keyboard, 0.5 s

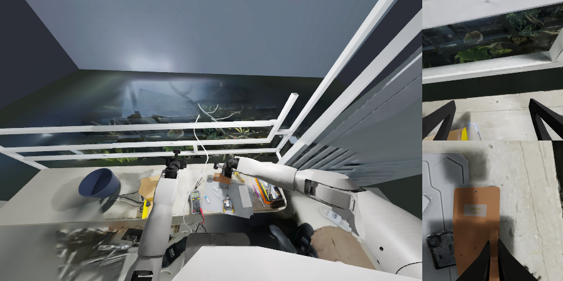R 100 865 376, -26 96 10, 23 -4 97, 9. L -228 736 429, -8 62 78, 99 15 -2, 89. Base. Camera 918, 0 77 63, 100 -1 0

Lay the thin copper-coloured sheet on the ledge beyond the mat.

R> a7 f24 w24 i1 q3 l1 x9 B 0 0 0.1
